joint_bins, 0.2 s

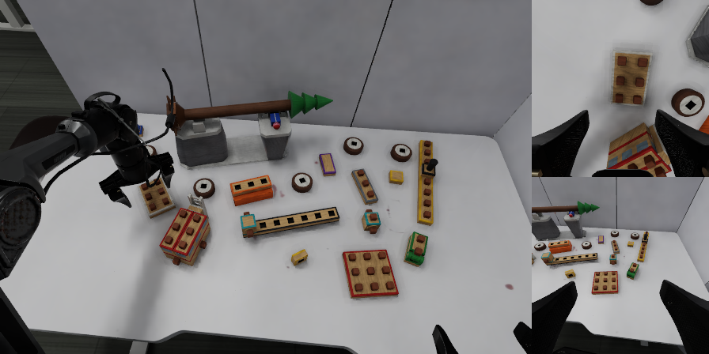R joints -4 0 -25 14 57 -14, 118 -274 240, 90 13 -42, 13 -99 -2, 100. L joints -3 110 -79 1 62 -43, 373 292 86, 0 2 -100, 64 -77 -2, 83. Camera 13 -10 697, 57 6 -82, 11 -99 0

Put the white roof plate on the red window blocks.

128 128 128 128 128 128 255 130 136 124 127 125 134 211
